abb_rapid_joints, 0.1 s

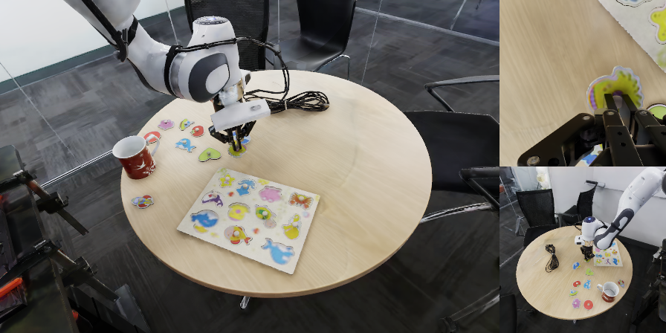R joints -13 66 14 -88 -28 153 -52, 660 12 52, 2 -1 -100, -93 36 -2, 12. Camera 341 -493 589, 39 56 -73, 75 -65 -9
MoveAbsJ [-12.9,66.2,13.9,-87.8,-27.7,152.6,-52.3], vmax, fine, tool0;
g_MoveTo 12.2;

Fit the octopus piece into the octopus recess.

MoveAbsJ [-10.5,58.4,7.0,-100.3,-19.5,159.0,-25.6], vmax, fine, tool0;
g_MoveTo 0.5;
